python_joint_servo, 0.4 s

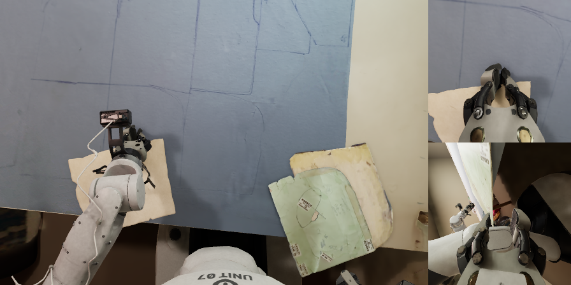R joints -155 -96 130 -98 13 -40 65, -22 -313 2, 74 42 -53, -47 -26 -85, 44. L joints 98 -63 -69 -118 73 34 -57, 355 247 14, 58 8 -81, 10 -99 -3, 0. Camera 300 -2 865, 4 4 -100, 0 -100 -4
right.servo_j([-2.697, -1.669, 2.275, -1.703, 0.229, -0.690, 1.137])
right.gripper.move(0.044)
left.servo_j([1.715, -1.105, -1.210, -2.056, 1.281, 0.591, -0.988])
left.gripper.move(0.000)

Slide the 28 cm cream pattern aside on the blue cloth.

right.gripper.move(0.045)
left.servo_j([1.779, -1.098, -1.200, -2.091, 1.289, 0.611, -0.983])
